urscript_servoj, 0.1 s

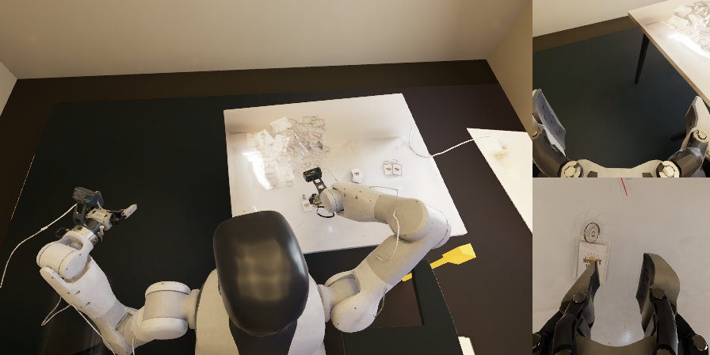R joints 57 -59 -83 -120 50 13 13, 430 -244 51, 44 15 -89, 31 -95 -1, 39. L joints 102 -57 -152 -121 1 -29 -81, 355 447 291, 88 -37 -29, -38 -92 5, 126. Camera -83 -21 1206, 47 -2 -88, -5 -100 -1
servoj([0.9904, -1.0284, -1.4468, -2.1015, 0.8654, 0.2228, 0.2215]) # right
rq_move(175) # right
servoj([1.7717, -0.9939, -2.6456, -2.1076, 0.0155, -0.5120, -1.4197]) # left
rq_move(0) # left

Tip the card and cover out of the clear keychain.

servoj([0.9429, -1.1266, -1.3593, -1.9828, 0.9864, 0.2268, 0.4324]) # right
rq_move(159) # right
